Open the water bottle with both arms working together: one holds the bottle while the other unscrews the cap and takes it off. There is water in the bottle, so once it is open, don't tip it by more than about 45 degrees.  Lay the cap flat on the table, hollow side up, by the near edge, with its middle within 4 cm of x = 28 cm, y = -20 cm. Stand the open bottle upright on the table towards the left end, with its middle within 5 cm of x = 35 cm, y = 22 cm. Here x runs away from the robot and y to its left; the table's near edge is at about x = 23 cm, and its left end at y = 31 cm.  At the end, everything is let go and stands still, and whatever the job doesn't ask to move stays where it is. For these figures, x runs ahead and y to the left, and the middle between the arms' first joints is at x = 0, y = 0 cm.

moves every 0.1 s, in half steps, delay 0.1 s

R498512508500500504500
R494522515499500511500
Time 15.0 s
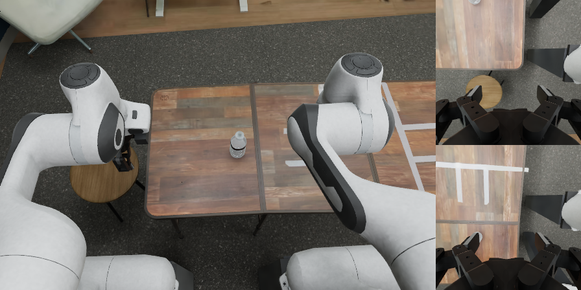C565 R558699339501600499509499400085e566613223 L434698332500600499508499400085e441614214

R491548531500502522500
R484572544496502534500
R484578539495500531500
R481588544491500534500
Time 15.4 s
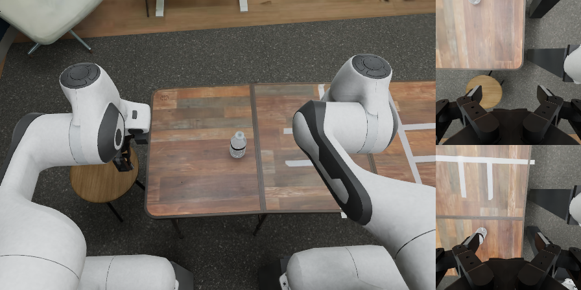C565 R558704344490600501507502400085e568611227 L434698332500600499508499400085e441614214

R477592549492500537500
R477588549493500535500
R479590552495500536500
R478592554494500537500
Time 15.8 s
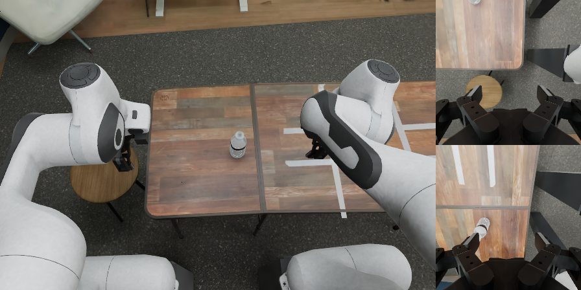C565 R555715350473596500506501400085e570607240 L434698332500600499508499400085e441614214

R480584555496498534500
R483584559494500533500
R484588566494500533500
R485584564495500531500
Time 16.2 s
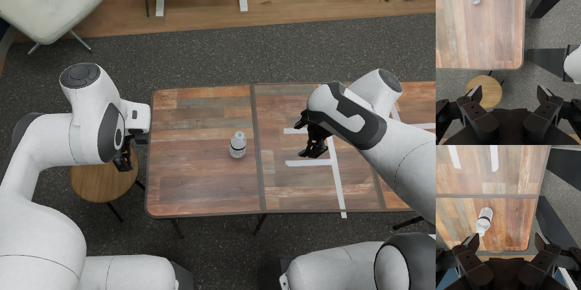C565 R552725356454589499505502400085e571606257 L434698332500600499508499400085e441614214

R488590566495500531500
R488594566494498533500
R486588561495498531500
R485592562494498533500
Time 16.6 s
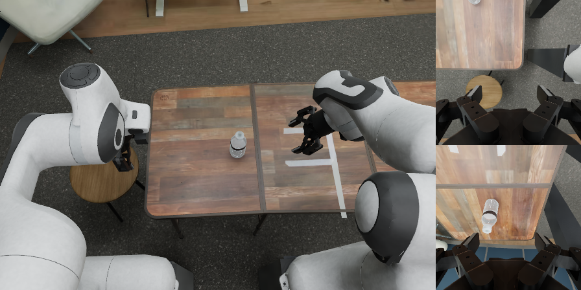C565 R550736363440580499504502400085e568607276 L434698332500600499508499400085e441614214

R481594562496498534500
R484588557496498534500
R483592554498498535500
R480596555497500537500
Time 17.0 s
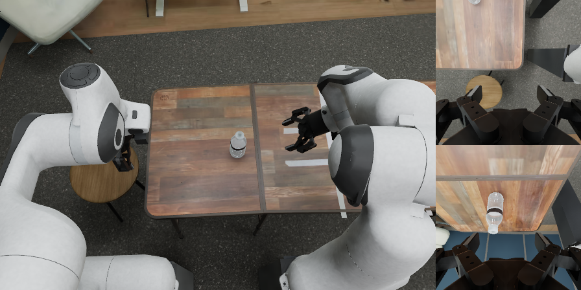C565 R546746370428569498503501400085e564614296 L434698332500600499508499400085e441614214

R476590551497500537500
R470594550498500538500
R463596546499500540500
R463588541498500538500
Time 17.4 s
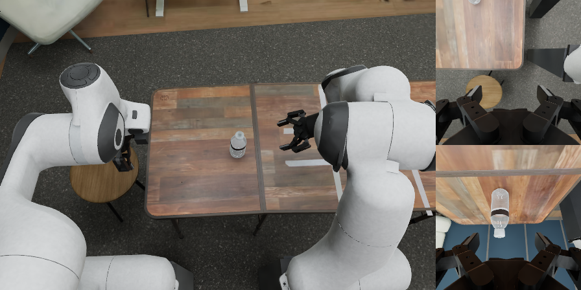C565 R543757376417555498503500400085e564626313 L434698332500600499508499400085e441614214

R462584534499500529500
R464574531501500521500
R464560526502502514500
R466546523503502511500
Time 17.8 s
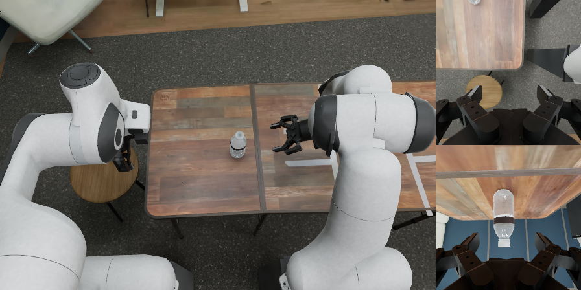C565 R538769379411546497503499400085e565636323 L434698332500600499508499400085e441614214

R472536519502502510500
R481528515503502508500
R486526513503502506500
R487524511503502506500
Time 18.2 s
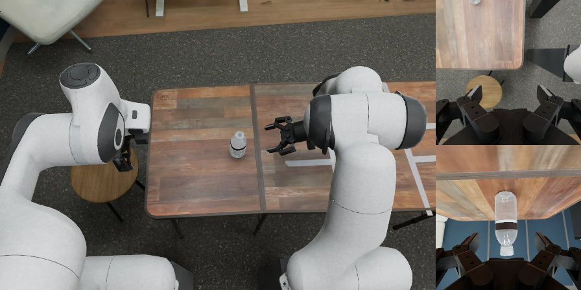C565 R534772380411545497503499400085e565640326 L434698332500600499508499400085e441614214

R486526510503502506500
R484528510502502505500
R482530509
R486526509
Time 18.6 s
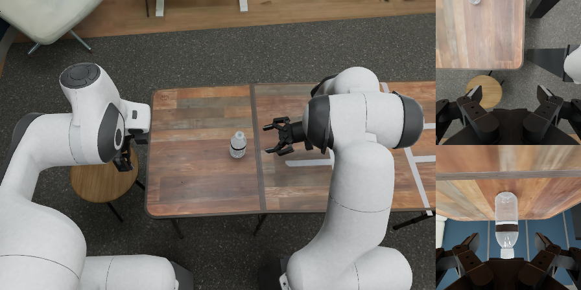C565 R532774380410544497503499400085e564642327 L434698332500600499508499400085e441614214

R491524509
R495520509
R497516510
R497516510
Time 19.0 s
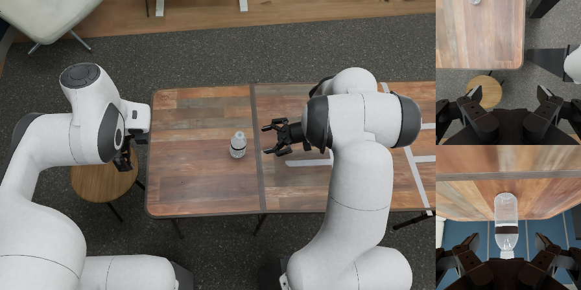C565 R532774380410543496503498400085e564643328 L434698332500600499508499400085e441614214

R495516509
R496516507
R498512504
R501508503
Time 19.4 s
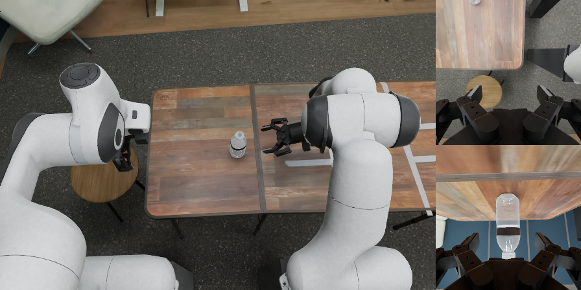C565 R531776381410542498502499400085e565644329 L434698332500600499508499400085e441614214

hold
R501496503
R499494502
R498494499
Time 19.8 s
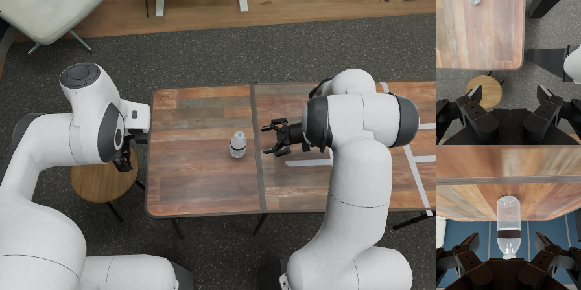C565 R532777381409542498502500400085e565645329 L434698332500600499508499400085e441614214

R498494499
R499496497
R499496497
R499496497
R499496497
R499496497
R499496497
R499496497
R499496497
R499496497
R499496497
R499496497
R499496497
R500498496
R500498496
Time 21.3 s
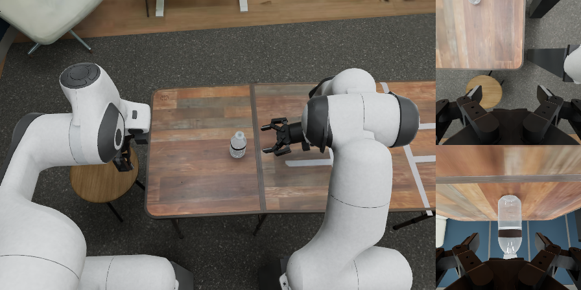C565 R531776381409542498502500400085e565645329 L434698332500600499508499400085e441614214

R498500495
hold
hold
hold
hold
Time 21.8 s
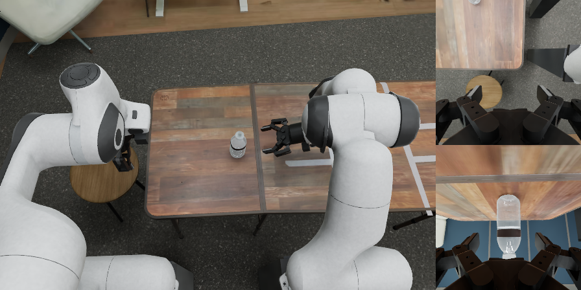C565 R531776381409542498502500400085e565645329 L434698332500600499508499400085e441614214

hold
R491504500
R482508500
R460518499
R442528499
R425536497
R423542496
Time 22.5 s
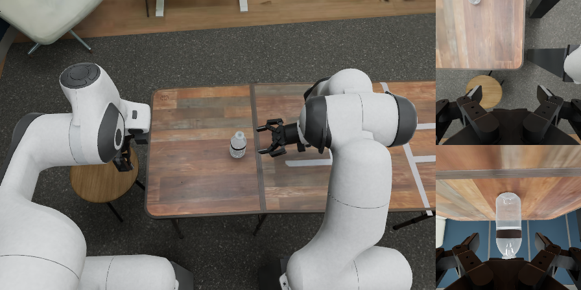C565 R524778380409542498502500400085e563645329 L434698332500600499508499400085e441614214

R431544498
R445544501
R460542504
R472538506
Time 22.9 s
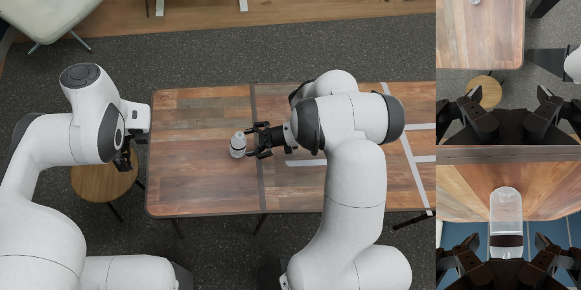C565 R513781379410543497503499400085e559646329 L434698332500600499508499400085e441614214

R477536509
R481534510
R485532512
R484532514
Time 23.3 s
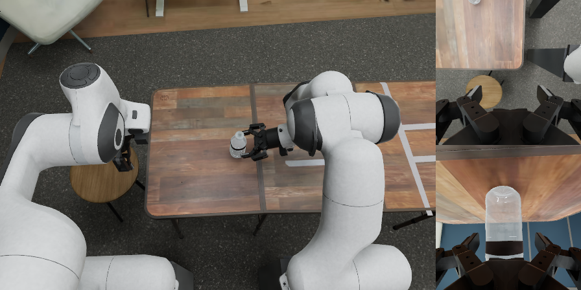C565 R510782378410543497502498400085e557647330 L434698332500600499508499400085e441614214

R484532514
R481532515
R485532515
R489530517
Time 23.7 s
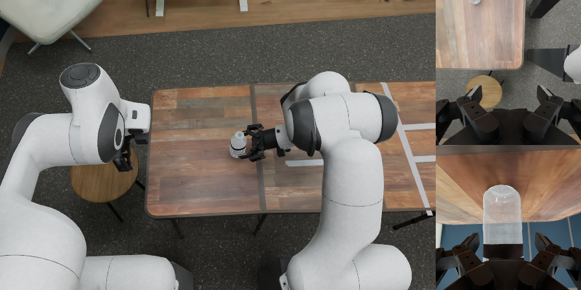C565 R508783378410543497502497400085e557647330 L434698332500600499508499400085e441614214

R493528517
R497528519506500501500
R499526520506500501500
R498526517506500501500
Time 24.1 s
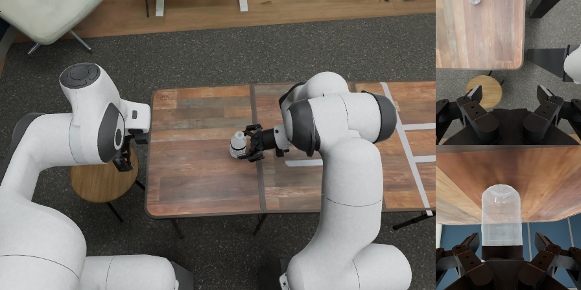C565 R508783378410543498501498400085e556648330 L434698332500600499508499400085e441614214

R497524514
R497520510
R499512506
R498502504
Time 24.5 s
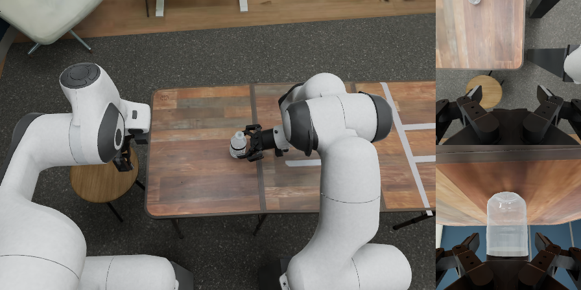C565 R507787380410543498502500400085e556651332 L434698332500600499508499400085e441614214

R499494502
R500490500
R501490498
R502490496
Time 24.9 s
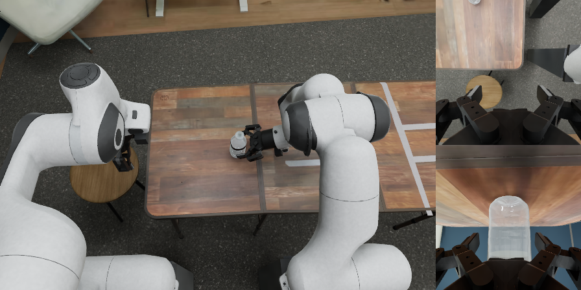C565 R507788380410543498502500400085e556652332 L434698332500600499508499400085e441614214

R500490496
R500490496
R502490496
R502490496
R502492496
R503494495
R503496495
R504498493
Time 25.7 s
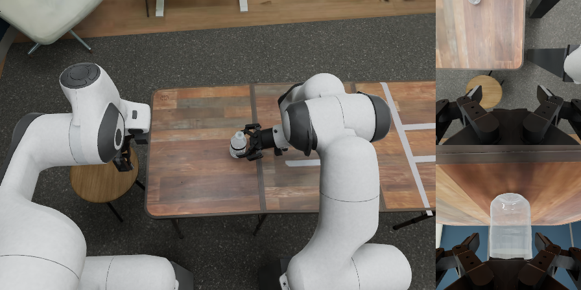C565 R507787380410543499502501400085e556651332 L434698332500600499508499400085e441614214

R503498495
R502498496
hold
hold
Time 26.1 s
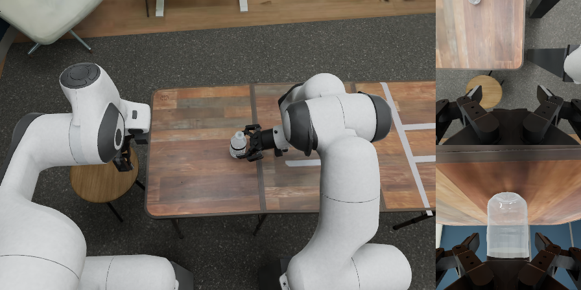C565 R507786379410543498502500400085e556651332 L434698332500600499508499400085e441614214

hold
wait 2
R502502501500500500460 L500500500500500500471
R502502501500500500460 L500500500500500500471
R502502501500500500460 L500500500500500500472
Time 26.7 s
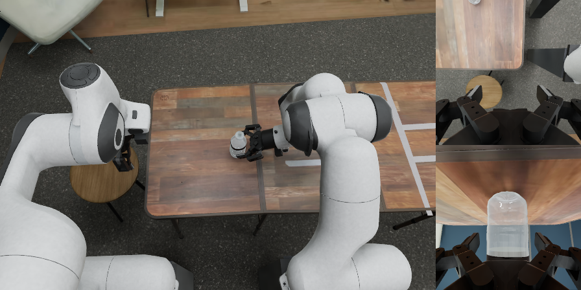C565 R507786380410543498502500400069e556650332 L434698332500600499508499400069e441614214

R502502501500500500460 L500500500500500500487
R502502501500500500460
R500504500500498500460
R500504500500498500460
